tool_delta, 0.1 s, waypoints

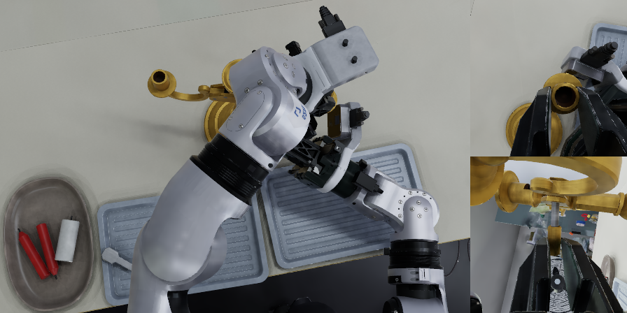R 41 696 196, -84 -30 44, -27 95 14, 10. L 106 660 230, 47 86 21, 41 0 -91, 20. Camera 822, 0 97 23, 100 0 0

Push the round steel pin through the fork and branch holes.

R501498499498492509490 L500500500499501499486
